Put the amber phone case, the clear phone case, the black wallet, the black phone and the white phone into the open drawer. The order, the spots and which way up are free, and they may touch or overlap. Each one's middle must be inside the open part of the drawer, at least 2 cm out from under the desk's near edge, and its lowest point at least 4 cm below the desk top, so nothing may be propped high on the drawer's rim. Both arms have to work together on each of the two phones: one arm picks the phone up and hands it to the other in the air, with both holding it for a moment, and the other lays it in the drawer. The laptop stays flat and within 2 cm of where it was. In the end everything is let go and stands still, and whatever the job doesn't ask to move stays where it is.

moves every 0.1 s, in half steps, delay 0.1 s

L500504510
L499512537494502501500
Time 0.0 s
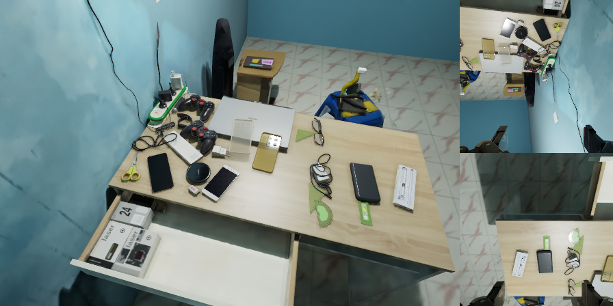C551 R608586281513587548403501526087 L452514293503558581401490511088

L500528580488504500500
L502554632480508502500
L508584684472512502500
L517620729464516503500
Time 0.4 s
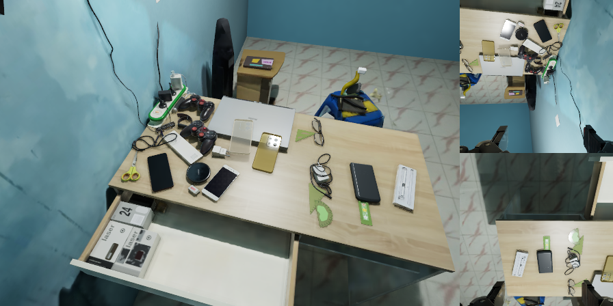C551 R608586281513587548403501526087 L453518303505562578401491514088

L517604688470512502500
L530640712464514505500
L546680731460518506500
L541654688466514505500
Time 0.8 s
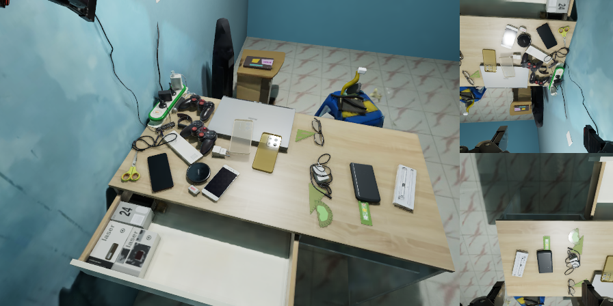C551 R608586281513587548403501526087 L455532329508573568402492521088

L560702708461518508500
L548656649471514506500
L568712670465516507500
L554666626473512505500
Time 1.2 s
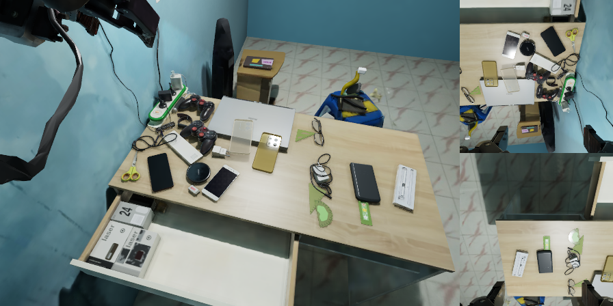C551 R608586281513587548403501526087 L461554352510583555404493528088

L576730646465516509500
L560682608473514507500
L583746620465518511500
L566694587473514507500
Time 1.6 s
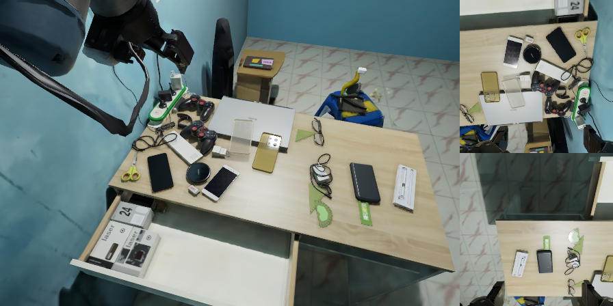C551 R608586281513587548403501526087 L469578368511589544406494535088

L586758593465518511500
L568702566473514509500
L586762564467518511500
L566704544475514509500
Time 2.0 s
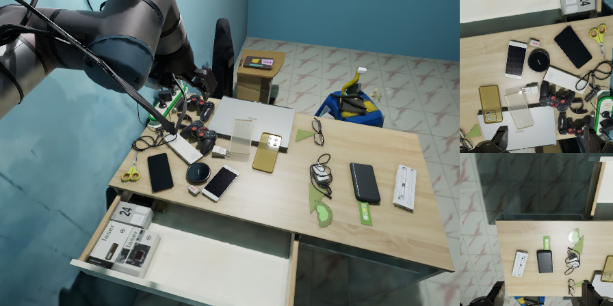C551 R608586281513587548403501526087 L479605378510595531409496542088

L580758535470516512500
L562698522475512509500
L571744510472516512500
L577772497468518513500
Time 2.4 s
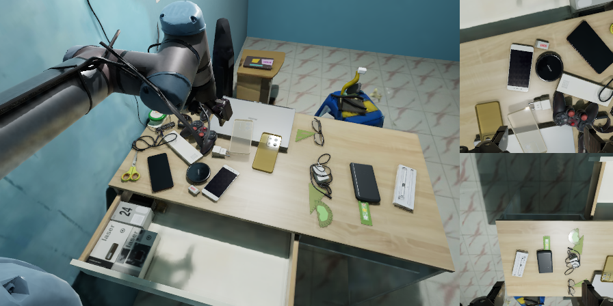C551 R608586281513587548403501526087 L487632383507598520412497548088

L562724492474514511500
L561734480474516511500
L555720471476514511500
L548702466478514511500
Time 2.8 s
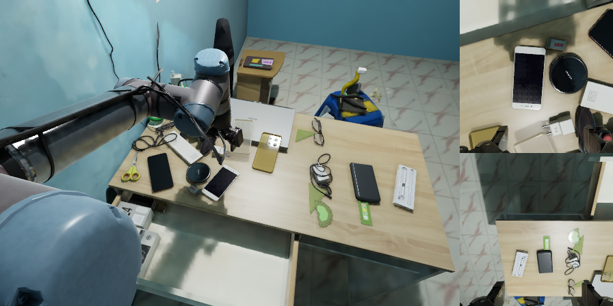C551 R608586281513587548403501526087 L495661382503600508416499553088

L538664468481510508500
L524612477487508507500
L513568485493504504500
L507536493
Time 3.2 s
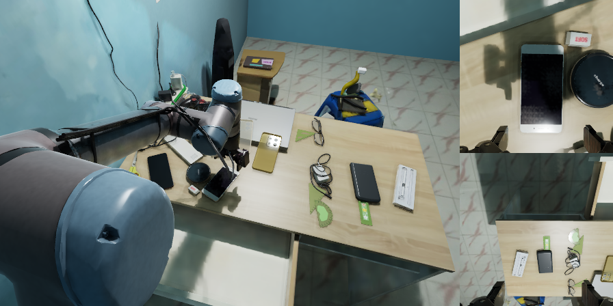C551 R608586281513587548403501526087 L499679378500600501418500557088

L503518495
L502510498
L502506498
L500504498
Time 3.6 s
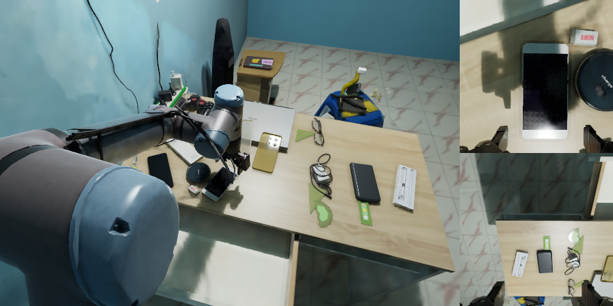C551 R608586281513587548403501526087 L500681378500600500418500557088

hold
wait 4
L498510502
L496522501
L496534501
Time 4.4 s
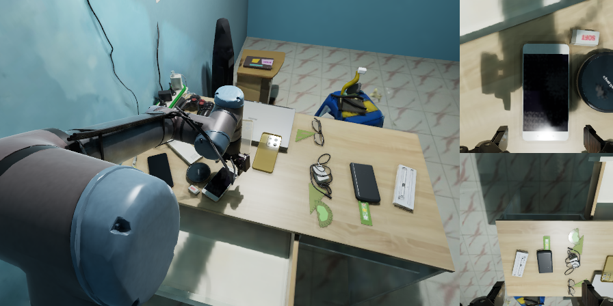C551 R608586281513587548403501526087 L500682378500600500418500557088

L496542501
L496546501
L498548500
L498540500
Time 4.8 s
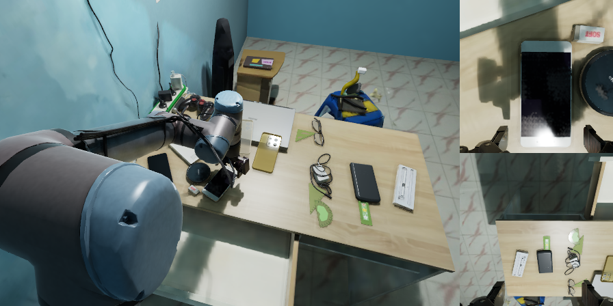C551 R608586281513587548403501526087 L499687378500600500418500557088

L498532500
L498526500
L498518500
L498512500
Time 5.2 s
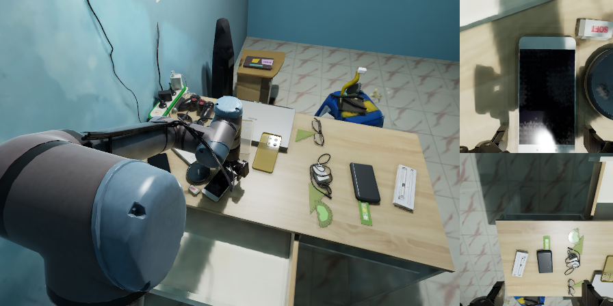C551 R608586281513587548403501526087 L499691377500600500418500557088

L498508502
L500506502
L500502502500500500465
L500500500500500500465
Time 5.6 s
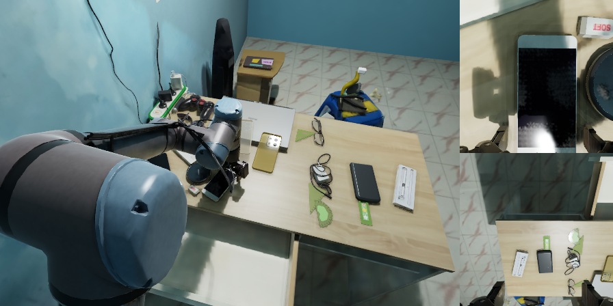C551 R608586281513587548403501526087 L499692378500600500418500557088

L500498500500500500465
hold
L500498500500500500472
L500498500500500500484
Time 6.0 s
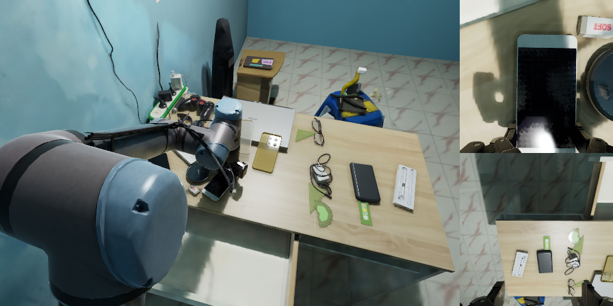C551 R608586281513587548403501526087 L499692378500600500418500557068

L500472500500500500484
L500448500500500500484
L497406495500496500490
L496372493500490500490
L489380476498474500490
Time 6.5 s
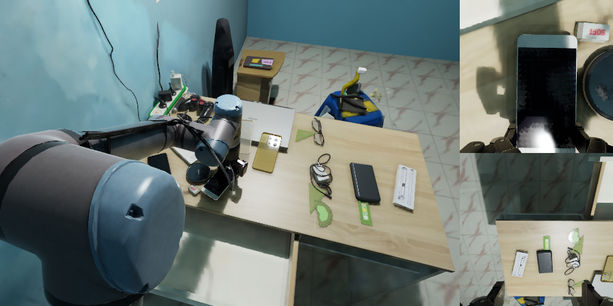C551 R608586281513587548403501526087 L499685377500600499418500557068

L482396463498460502490
L478416449496448503490
L474432442496440503490
L473444434495436503490
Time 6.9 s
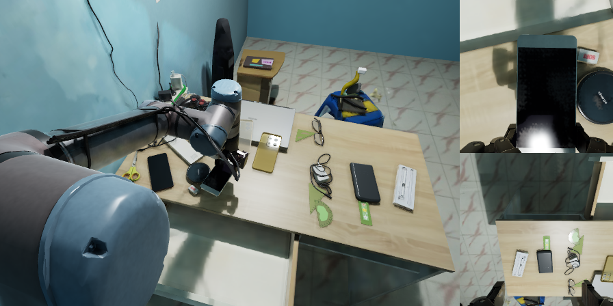C551 R608586281513587548403501526087 L497673373499600498409500542068

L473448434494434501490
L472450432494434501490
L472450432494434501490
L472450432492434500490
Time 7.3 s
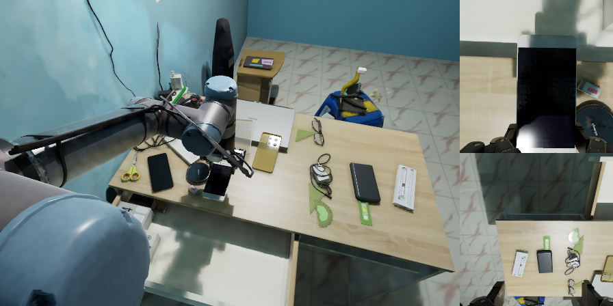C551 R608586281513587548403501526087 L494667365499600495401500516068

L472450432492434500490
L472450432494434499490
L472450432494434499490
L472452432494434499490
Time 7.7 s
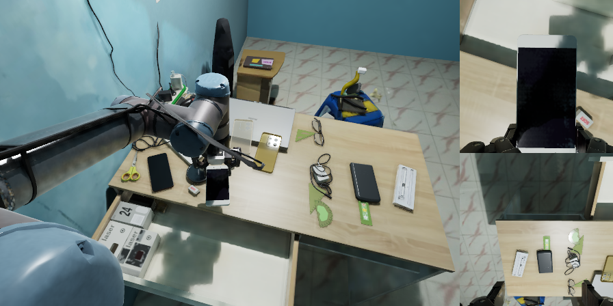C551 R608586281513587548403501526087 L490662357501600492401500488068

L472452432494434499490
L472452432493434497490
L472452432493434497490
L472452432493434497490
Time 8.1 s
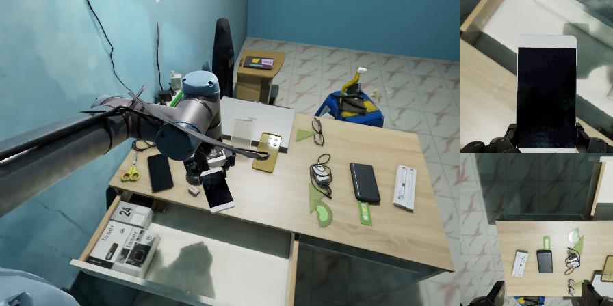C551 R608586281513587548403501526087 L487656349504599490408500462068

L472452432493434497490
L473452434495434495490
L473452434495434495490
L473452434495434495490
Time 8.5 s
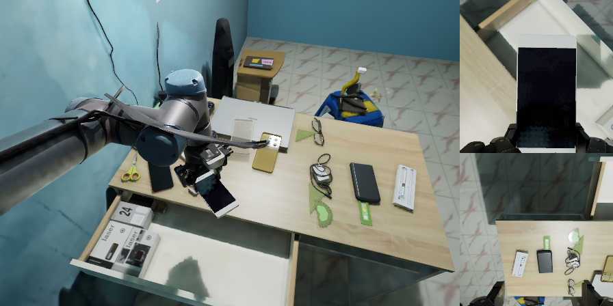C551 R608586281513587548403501526087 L483650341508599489422500438068

L474452432495434495490
L474452432495434495490
L474452432497434495490
L475452434497434495490
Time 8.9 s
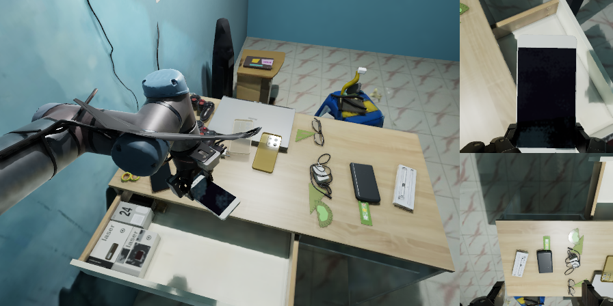C551 R608586281513587548403501526087 L480645333513599490442500419068

L473454434497434495490
L476460442497442495490
L480464449497450495490
L487474464499464496490
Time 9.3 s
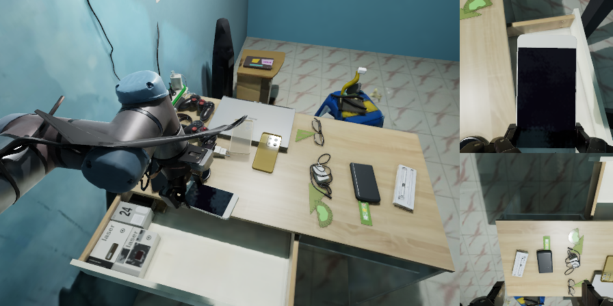C551 R608586281513587548403501526087 L477639326517598493465500406068

L491484475499478496490
L495490485500488498490
L498496492500494498490
L499498494
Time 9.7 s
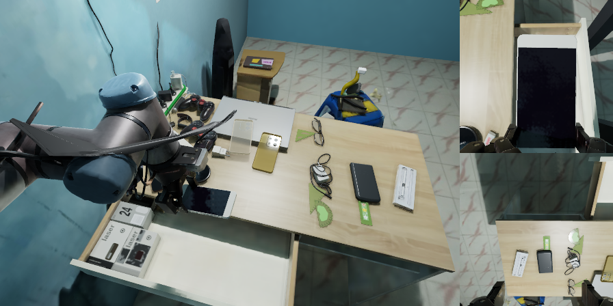C551 R608586281513587548403501526087 L476637324519598495473500404068

hold
hold
hold
hold
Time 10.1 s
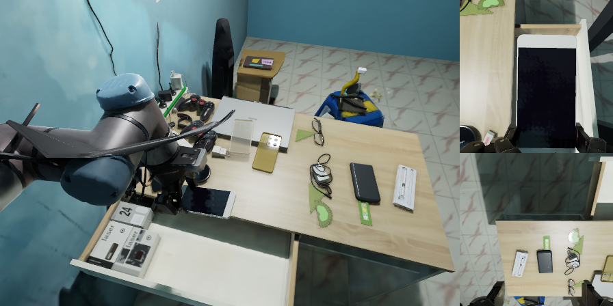C551 R608586281513587548403501526087 L476637323520598495474500403068

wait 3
R498500502
R493502507501502504500
R487504515501506506500
R474506525500510512500
R464510536502514518500
R452514544500520522500
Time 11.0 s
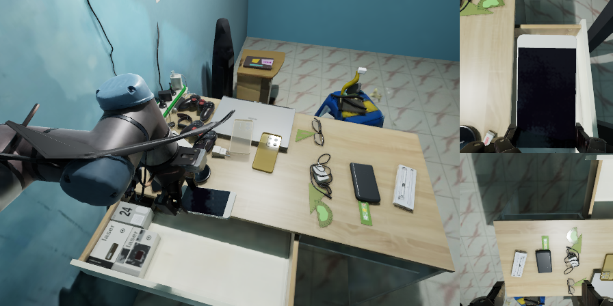C551 R606587283512587548404497529087 L476637323520598495474500403068

R442516554499524527500
R429518561498528531500
R418522567497532535500
R407524574496534540500
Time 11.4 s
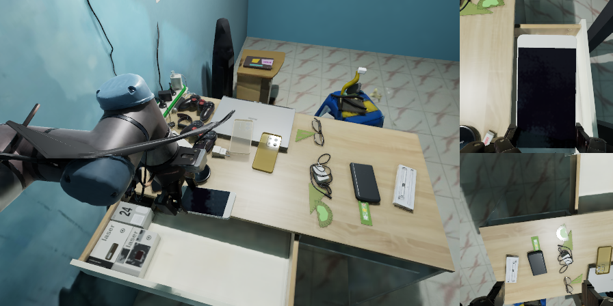C551 R599589290507588546409487539087 L476637323520598494474500403068

R397528576494538542500
R387532578493542544500
R377536578491544547500
R369540577487548547500
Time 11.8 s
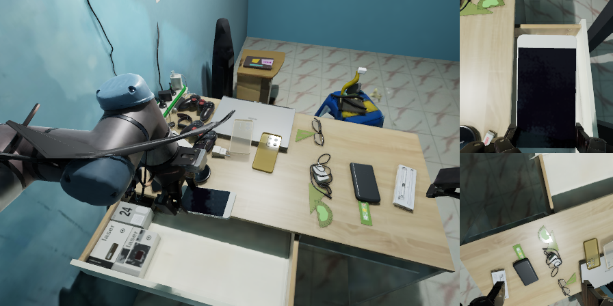C551 R586593299498590544420473553087 L476637323520598494474500403068

R360542575485550548500
R353546572481552549500
R346548567479552547500
R341550562477554547500
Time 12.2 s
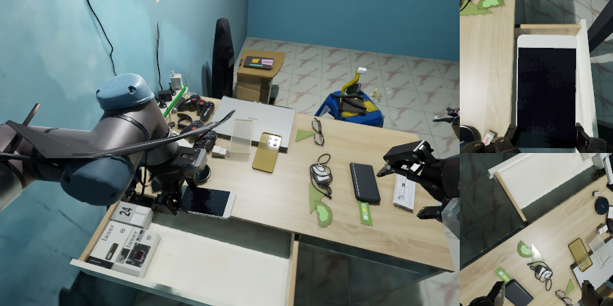C551 R570598308489591539440462570087 L476637323520598495474500403068

R338552555472554546500
R334554549470554545500
R335556541467554541500
R336556535467554539500
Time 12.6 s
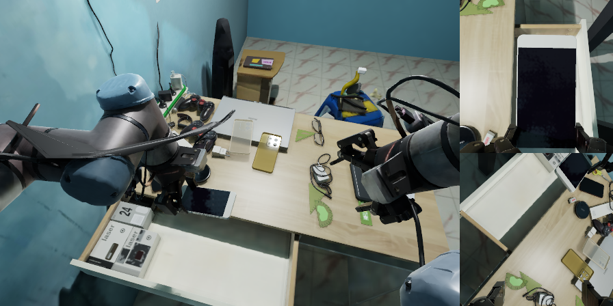C551 R550605314479592532465462586087 L476637323520598495474500403068

R338556526466552535500
R341556519466550533500
R347556512465548529500
R354554507465546527500
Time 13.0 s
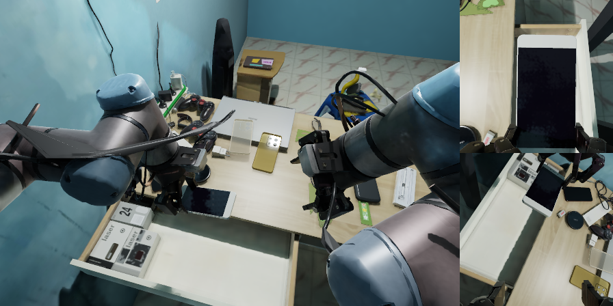C551 R531612318471593524490472595087 L476637323520598495474500403068

R362552503466544523500
R371548499467542521500
R383546497469538518500
R395542494472534514500
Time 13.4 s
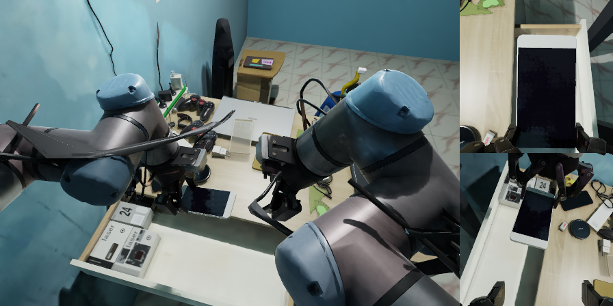C551 R515618318466593517510486598087 L476637323520598495474500403068

R409536492474530513500
R423530491480524510500
R439524492483518507500
R456516494489514504500
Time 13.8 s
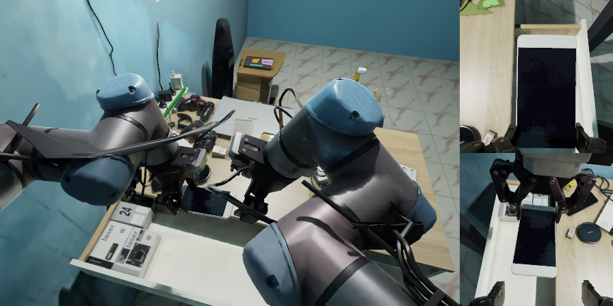C551 R504622317463592512522496597087 L476637323520598495474500403068

R471510498493508504500
R484506499495504503500
R490502500
R494500499
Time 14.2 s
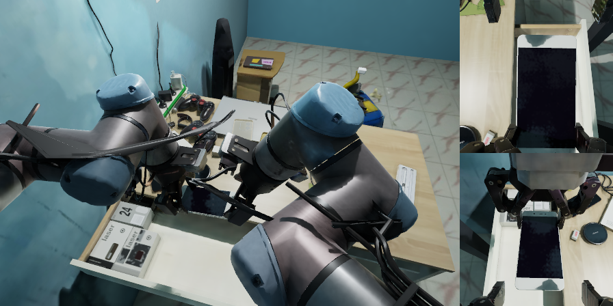C551 R501624316462592510525500597087 L476637323520598495474500403068

hold
hold
hold
hold
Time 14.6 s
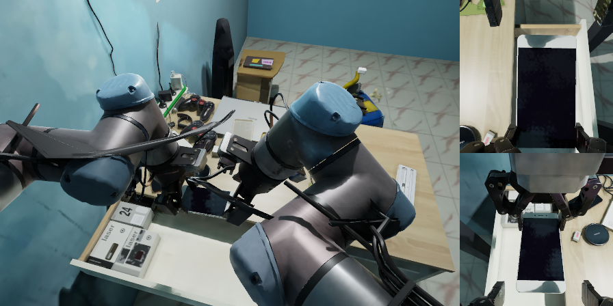C551 R501623316462592509526501597087 L476637323520598495474500403068

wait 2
R498508500502502498500
R494514501
R490520500
R487524498500504500500
R485526499
R488524500
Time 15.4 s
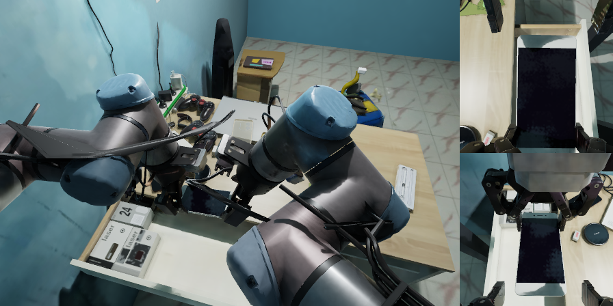C551 R500625317462592510527500596087 L476637323520598495474500403068

R490524500
R492522500
R492520500
R492518500
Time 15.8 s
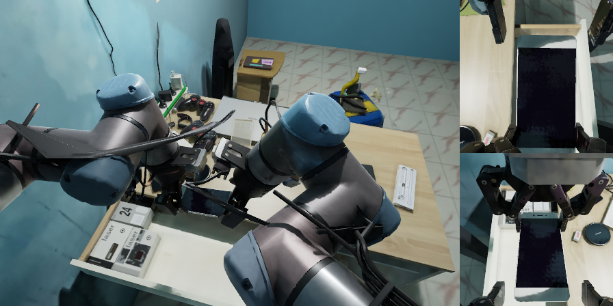C551 R498628317462592511528500596087 L476637323520598495474500403068

R494516501
R494514501
R496514501
R496512499
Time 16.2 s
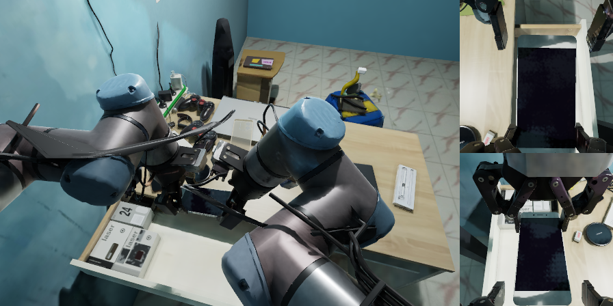C551 R498629317462592511528500596087 L476637323520598495474500403068

R496512499
R496512499
R496510499
R496510499
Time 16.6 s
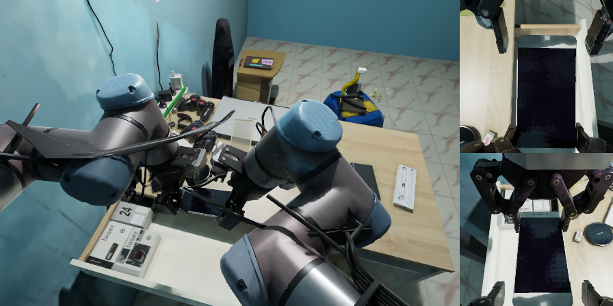C551 R497631317462592511528500596087 L476637323520598495474500403068

R496510501
R496510501
R496510501
R496510499
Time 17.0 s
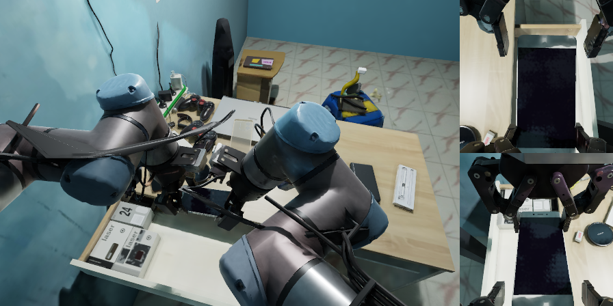C551 R497631317462592511528500596087 L476637323520598495474500403068

R498510498
R498508498
R498506498
R500506498
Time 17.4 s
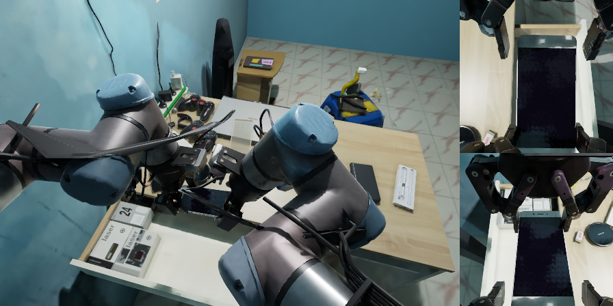C551 R496632317462592511528500596087 L476637323520598495474500403068

R500504498
R500504498500500498465
R500502500500500498465
R500500500500500500465
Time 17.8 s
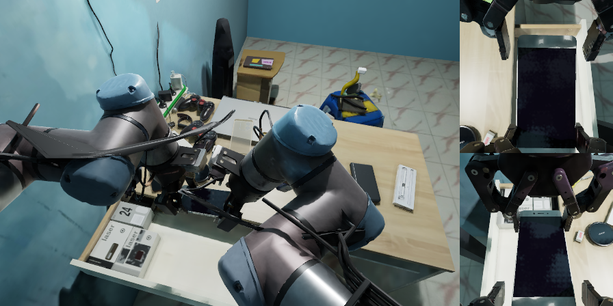C551 R496633317462592511528500596087 L476637323520598495474500403068

hold
R500498500500500500475
R500498500500500500484
R500498500500500500484
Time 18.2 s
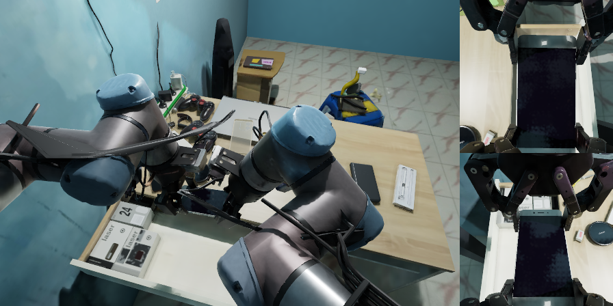C551 R496633317463592510528500596068 L476637323520598494474500403068

R500498500500500500484
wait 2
L500500502500500500520
L500498502500500502520
L500498502500500502520
L500498502500500502520
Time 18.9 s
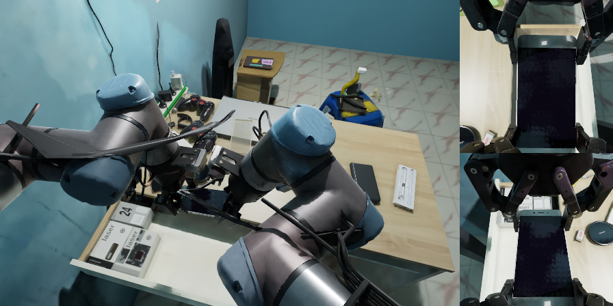C551 R496633317463592510528500596068 L476637323519598495474500403069

L493482504500500500519
L485468505
L463446509
L444426515
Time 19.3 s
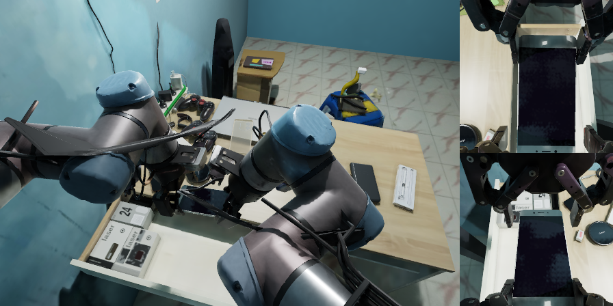C551 R496633317463592510528500596068 L475635323519598494474500403088

L424418519
L411414522
L414422521
L420432520
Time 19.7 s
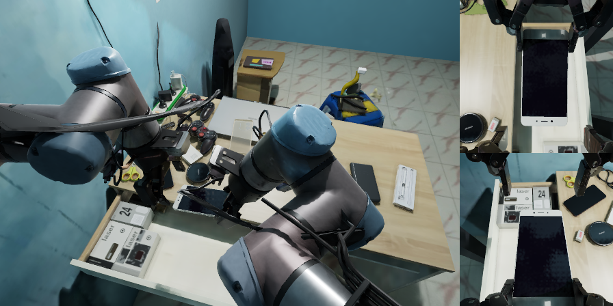C551 R496633317463592511528500596068 L466625326519598494474500403088

L444452513
L463470507
L480484504
L490492502
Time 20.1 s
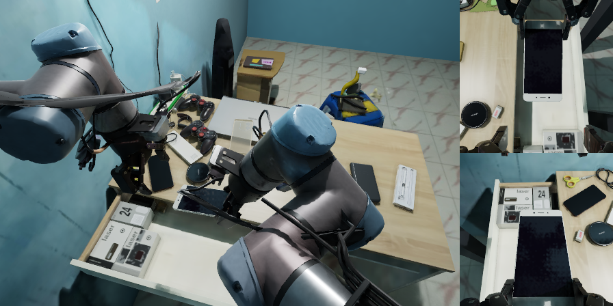C551 R496633317463592511528500596068 L459620328519598494474500403088

L496496501
L498498500
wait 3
R498508502
R493524507
R484552513501500504490
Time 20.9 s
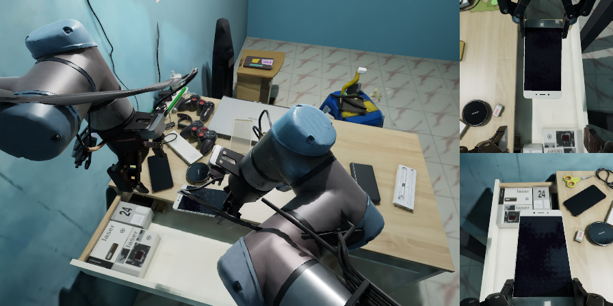C551 R496633317463592511528500596068 L459619328519598495474500403088

R475588519
R468622525502500508490
R466652523502498510490
R467678519502498510490
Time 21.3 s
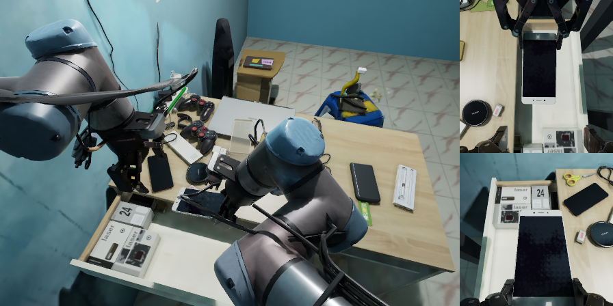C551 R493644320461591511528500596068 L459619328519598495474500403088

R471696510502498512490
R480708500502498512490
R489712486504500511490
R498708472505500513490
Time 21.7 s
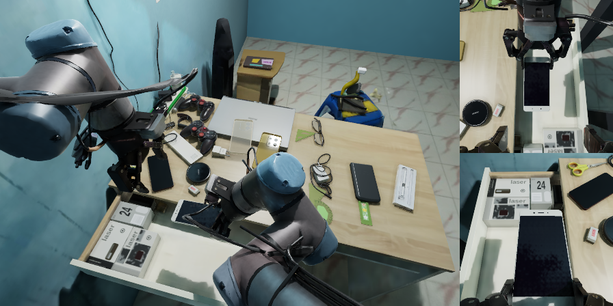C551 R490668321456589512527500596068 L459619328519598495474500403088

R508698460505500513490
R516682448503498514490
R521662441502498512490
R527640440502498510490
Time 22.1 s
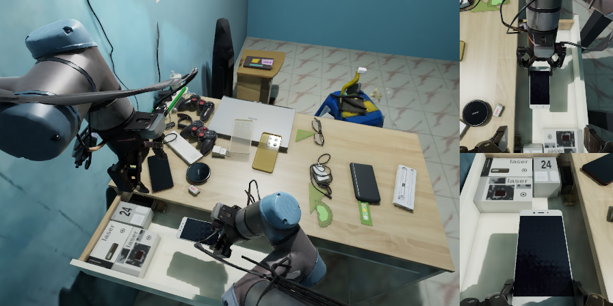C551 R490691317451586514526500596068 L459619328519598495474500403088

R527616442502498508490
R524590448502498508490
R518564460
R513540473
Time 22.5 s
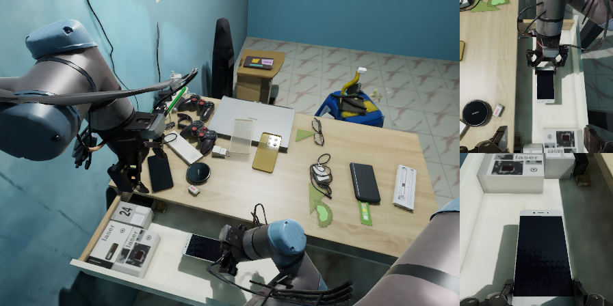C551 R493704310448584514526500597068 L459619328519598495474500403088

R509524484
R504512491
R503506495
R502504498
